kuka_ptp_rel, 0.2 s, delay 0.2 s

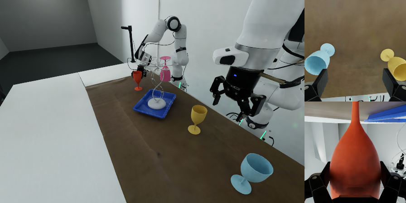R joints -10 3 -23 -151 97 96 26, 488 -418 122, 65 75 -9, -76 65 -1, 80. L joints -1 0 -2 -90 -2 90 6, 552 423 336, -2 -3 -100, -9 -100 3, 88. Camera 936 569 616, -43 -69 -58, -85 53 -1

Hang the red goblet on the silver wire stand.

R: PTP_REL {A1 -0.32, A2 0.00, A3 -0.22, A4 1.57, A5 -2.71, A6 -1.69, A7 -4.11}
R: GRIP(40.0)
L: GRIP(87.6)
